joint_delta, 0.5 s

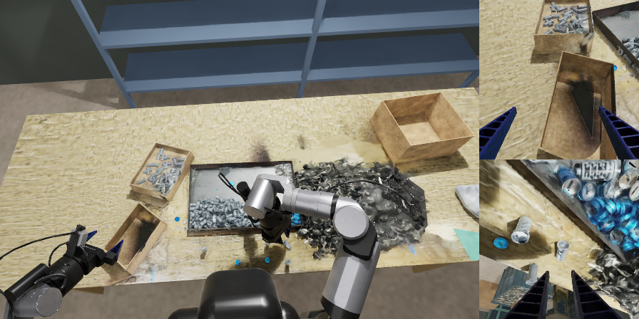R joints -114 -54 98 -100 -116 91 -69, 297 -189 61, -22 -25 -94, 70 -72 2, 29. L joints 46 66 58 -123 109 51 117, 335 414 133, 74 -32 -59, -38 -93 2, 103. Camera 62 -37 1105, 48 -1 -88, -7 -100 -2

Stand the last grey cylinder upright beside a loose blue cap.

R519476508521482486529501 L500500500500500500500501
